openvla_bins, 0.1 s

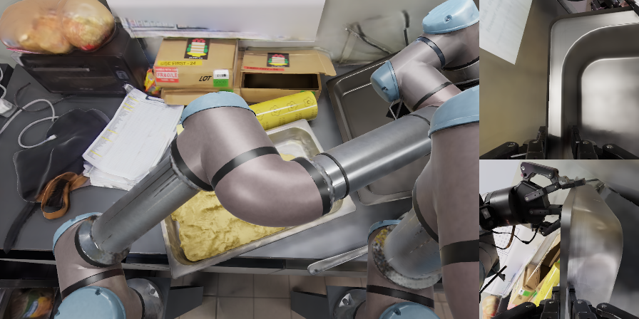R 499 51 534, -43 -60 67, 50 46 73, 11. L 587 -77 590, 68 60 43, -72 41 57, 30. Camera 769, -3 -44 -90

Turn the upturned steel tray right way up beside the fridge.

128 129 129 129 127 128 0 128 129 129 128 128 128 1
